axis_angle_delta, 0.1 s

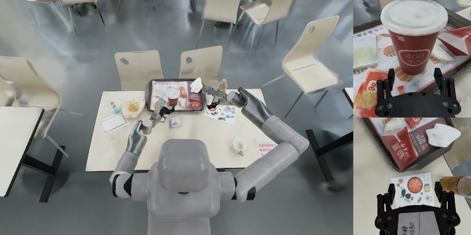R 548 -183 178, 48 35 -81, 84 -43 32, 69. L 582 88 51, 82 -46 -33, -49 -87 0, 69. Camera -111 24 1198, 46 1 -89, 2 -100 1

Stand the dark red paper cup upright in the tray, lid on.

right position: 0.0 0.0 0.0
left position: -2.5 1.6 3.4; rotation: 0.07 -0.74 0.66 0.7; gripper: 7.0
